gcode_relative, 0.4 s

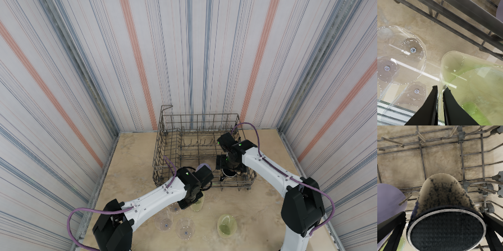R 381 -136 141, 28 -2 -96, -14 -99 -2, 91. L 230 66 130, 16 5 -99, 50 -87 4, 6. Camera -57 44 898, 70 2 -72, -1 -100 -3

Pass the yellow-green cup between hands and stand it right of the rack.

T1 G91 G1 X-7.8 Y-0.5 Z26.7 A0.0 B0.0 C0.0 S91.0
T2 G91 G1 X0.0 Y0.0 Z0.0 A0.0 B0.0 C0.0 S0.0
